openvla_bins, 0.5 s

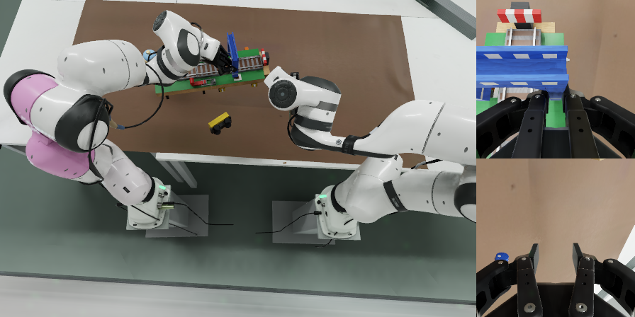R 212 -234 965, 29 -22 93, -1 -97 -22, 45. L -19 -359 1044, 62 14 77, 17 94 -30, 17. Camera 1042, 1 -30 -95

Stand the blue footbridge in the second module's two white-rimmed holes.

128 128 128 128 128 128 131 128 128 128 128 128 128 1
